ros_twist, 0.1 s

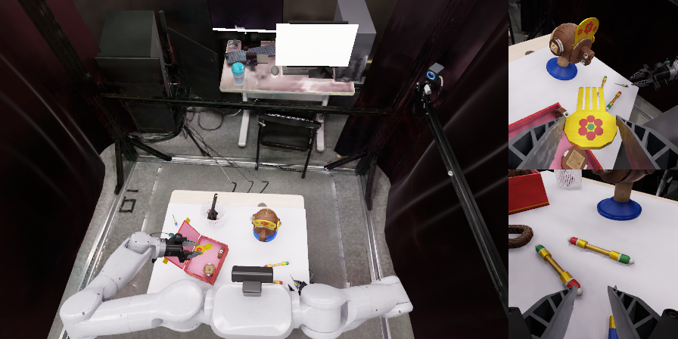R 172 -174 96, 64 50 -58, 61 -79 -1, 29. L 258 252 297, 18 -80 -57, -80 -46 38, 50. Camera -105 -16 1518, 54 3 -84, 4 -100 -1

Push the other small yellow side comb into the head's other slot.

right_twist: {linear: {x: -0.011, y: -0.018, z: -0.015}, angular: {x: 0.00, y: 0.00, z: 0.00}}
right_gripper: {position: 0.028}
left_twist: {linear: {x: 0.000, y: 0.000, z: 0.000}, angular: {x: 0.00, y: 0.00, z: 0.00}}
left_gripper: {position: 0.007}
